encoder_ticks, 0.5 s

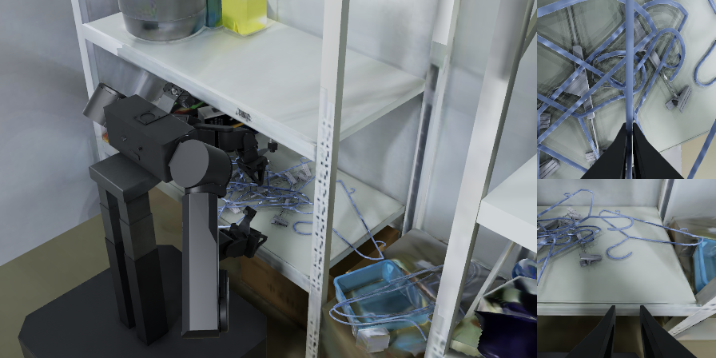R joints 40 35 34 -134 -7 -46 14, 194 -213 112, 91 2 -41, 2 -100 0, 23. L joints 46 -19 -69 102 67 60 -70, 403 9 89, 11 -32 -94, -17 -94 30, 5. Camera -833 -1286 1410, 57 57 -59, 71 -70 0
2505,2445,2438,519,1967,1521,2211,23,2571,1833,1263,3206,2815,2734,1254,5

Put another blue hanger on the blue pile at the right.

2505,2445,2438,520,1967,1521,2211,24,2590,1980,1224,3102,2793,2791,1271,0
